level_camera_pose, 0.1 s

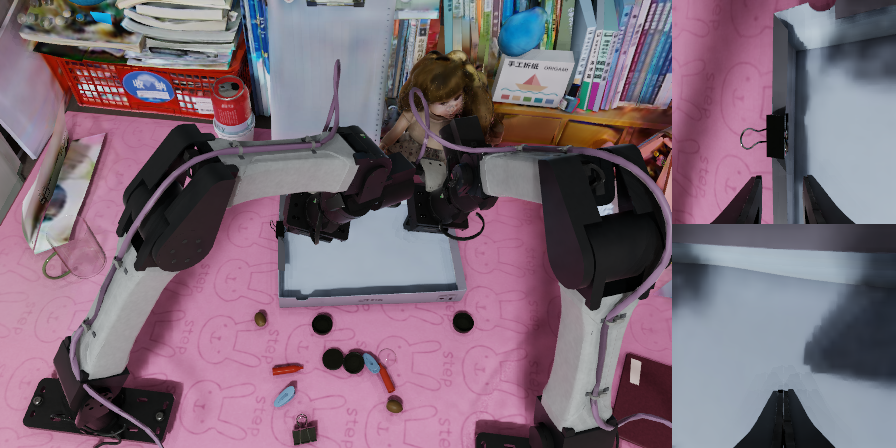R 127 802 572, -45 86 23, 89 42 19, 0. L -63 754 540, -46 82 35, 88 48 3, 21. Camera 834, 0 81 58, 100 0 0
R532700393455586523589542519000 L484689385454582535588548503021

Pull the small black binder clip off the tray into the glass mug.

R532703393454586524589542519000 L483693388456582536589546504020
